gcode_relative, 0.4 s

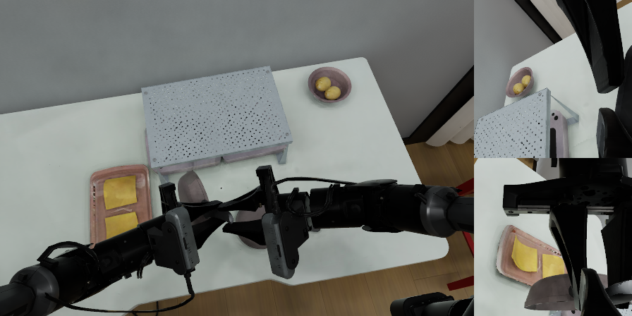R 216 11 310, 21 90 -37, 81 6 59, 28. L 235 30 281, 30 -89 -35, -80 -4 -59, 20. Camera 63 28 859, 41 -8 -91, -19 -98 0

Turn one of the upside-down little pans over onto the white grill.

T1 G91 G1 X0.2 Y0.2 Z-0.9 A-0.1 B0.1 C0.0 S0.0
T2 G91 G1 X0.2 Y0.2 Z0.3 A0.0 B0.0 C0.0 S40.0
